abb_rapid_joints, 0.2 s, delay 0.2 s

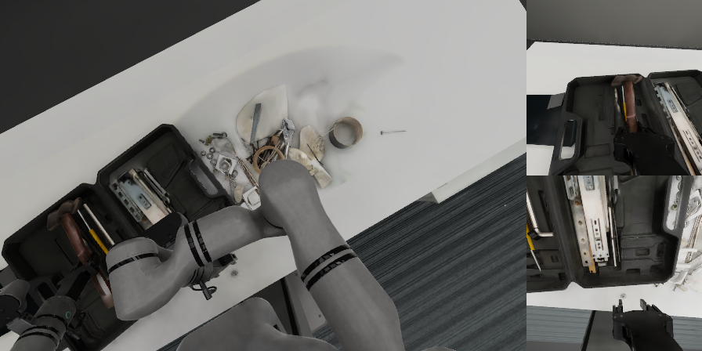R joints 69 115 -127 -87 -104 -105 260, 134 -26 88, -32 -5 -94, 13 -99 1, 47. L joints -10 -93 113 133 157 96 -232, 307 248 97, 47 2 -88, 6 -100 1, 25. Camera 246 -192 706, 6 -5 -100, -49 -87 1
T_ROB_R: MoveAbsJ [68.7,114.8,-126.7,-87.4,-103.8,-104.9,260.0], vmax, fine, tool0;
T_ROB_R: g_MoveTo 47.2;
T_ROB_L: MoveAbsJ [-9.6,-92.9,113.0,132.8,156.9,95.8,-232.2], vmax, fine, tool0;
T_ROB_L: g_MoveTo 25.4;

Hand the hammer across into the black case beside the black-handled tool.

T_ROB_R: MoveAbsJ [68.0,116.6,-132.1,-89.1,-104.2,-100.8,262.4], vmax, fine, tool0;
T_ROB_R: g_MoveTo 35.2;
T_ROB_L: MoveAbsJ [-2.4,-90.4,108.7,131.2,157.9,92.7,-234.2], vmax, fine, tool0;
T_ROB_L: g_MoveTo 0.0;
